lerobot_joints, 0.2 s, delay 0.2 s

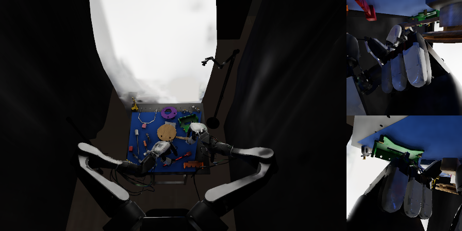R joints -34 -55 48 79 32 -103, 416 -114 50, 2 85 -52, -98 11 14, 17, tips 47 96 65, 49 52 70, 27 75 4, 40 74 -11, 54 71 -26. L joints 46 -70 32 -48 -59 82, 288 -39 70, -21 -93 -30, 96 -26 14, 19, tips 31 -97 70, 28 -54 73, 13 -73 13, 26 -76 -3, 41 -77 -15. Camera -139 -24 1206, 53 0 -85, 0 -100 0
{"right_j1.pos": -34.0, "right_j2.pos": -54.7, "right_j3.pos": 48.2, "right_j4.pos": 78.6, "right_j5.pos": 32.4, "right_j6.pos": -103.4, "right_grip.pos": 18, "right_thumb_x.pos": 47.0, "right_thumb_y.pos": 95.6, "right_thumb_z.pos": 64.9, "right_index_x.pos": 48.9, "right_index_y.pos": 51.7, "right_index_z.pos": 70.2, "right_middle_x.pos": 27.2, "right_middle_y.pos": 74.8, "right_middle_z.pos": 3.5, "right_ring_x.pos": 40.2, "right_ring_y.pos": 74.4, "right_ring_z.pos": -10.9, "right_little_x.pos": 53.9, "right_little_y.pos": 71.0, "right_little_z.pos": -25.8, "left_j1.pos": 45.9, "left_j2.pos": -69.7, "left_j3.pos": 32.4, "left_j4.pos": -47.6, "left_j5.pos": -58.6, "left_j6.pos": 81.9, "left_grip.pos": 20, "left_thumb_x.pos": 30.7, "left_thumb_y.pos": -97.2, "left_thumb_z.pos": 70.1, "left_index_x.pos": 27.9, "left_index_y.pos": -54.2, "left_index_z.pos": 72.5, "left_middle_x.pos": 13.2, "left_middle_y.pos": -72.9, "left_middle_z.pos": 13.4, "left_ring_x.pos": 26.3, "left_ring_y.pos": -76.2, "left_ring_z.pos": -2.5, "left_little_x.pos": 41.4, "left_little_y.pos": -76.9, "left_little_z.pos": -14.5}

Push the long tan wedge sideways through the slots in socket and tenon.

{"right_j1.pos": -34.7, "right_j2.pos": -54.0, "right_j3.pos": 48.2, "right_j4.pos": 78.5, "right_j5.pos": 32.6, "right_j6.pos": -104.2, "right_grip.pos": 0, "right_thumb_x.pos": 47.1, "right_thumb_y.pos": 96.2, "right_thumb_z.pos": 64.9, "right_index_x.pos": 48.9, "right_index_y.pos": 51.2, "right_index_z.pos": 70.3, "right_middle_x.pos": 27.2, "right_middle_y.pos": 74.8, "right_middle_z.pos": 3.5, "right_ring_x.pos": 40.2, "right_ring_y.pos": 74.4, "right_ring_z.pos": -10.9, "right_little_x.pos": 53.9, "right_little_y.pos": 71.0, "right_little_z.pos": -25.8, "left_j1.pos": 45.9, "left_j2.pos": -69.7, "left_j3.pos": 32.4, "left_j4.pos": -47.6, "left_j5.pos": -58.6, "left_j6.pos": 81.9, "left_grip.pos": 25, "left_thumb_x.pos": 30.7, "left_thumb_y.pos": -96.6, "left_thumb_z.pos": 69.9, "left_index_x.pos": 27.9, "left_index_y.pos": -54.4, "left_index_z.pos": 72.5, "left_middle_x.pos": 13.2, "left_middle_y.pos": -72.9, "left_middle_z.pos": 13.4, "left_ring_x.pos": 26.3, "left_ring_y.pos": -76.2, "left_ring_z.pos": -2.5, "left_little_x.pos": 41.4, "left_little_y.pos": -76.9, "left_little_z.pos": -14.5}
